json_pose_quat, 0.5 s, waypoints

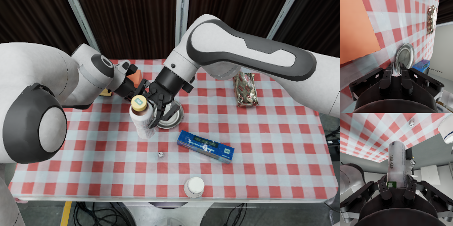R 405 43 246, -65 59 -48, -68 -74 0, 59. L 551 56 31, -24 -66 -71, -24 -67 70, 18. Camera 136 -34 858, 42 0 -91, 0 -100 0
{"right": {"position": [0.405, 0.043, 0.246], "rotation": [0.184, -0.801, 0.312, 0.477], "gripper": 0.059}, "left": {"position": [0.551, 0.056, 0.031], "rotation": [0.375, 0.911, -0.159, -0.068], "gripper": 0.018}}

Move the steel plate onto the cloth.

{"right": {"gripper": 0.020}, "left": {"position": [0.549, 0.049, 0.028], "rotation": [0.375, 0.910, -0.162, -0.069], "gripper": 0.000}}
